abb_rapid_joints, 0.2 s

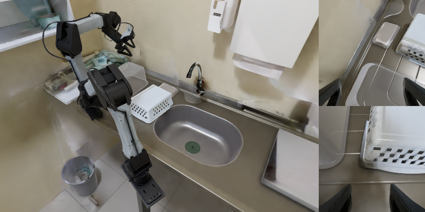R joints 93 110 70 -33 48 67, 105 121 86, 73 23 -64, 31 -95 2, 48. L joints 29 82 80 -62 37 68, 330 338 253, 60 -37 -71, -68 -70 -21, 80. Camera -180 -632 733, 46 61 -64, 81 -59 1
T_ROB_R: MoveAbsJ [93.2,110.2,69.9,-33.3,48.2,67.1], vmax, fine, tool0;
T_ROB_R: g_MoveTo 47.5;
T_ROB_L: MoveAbsJ [28.5,81.9,80.1,-62.1,37.4,68.5], vmax, fine, tool0;
T_ROB_L: g_MoveTo 80.2;

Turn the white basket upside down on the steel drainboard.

Stop;
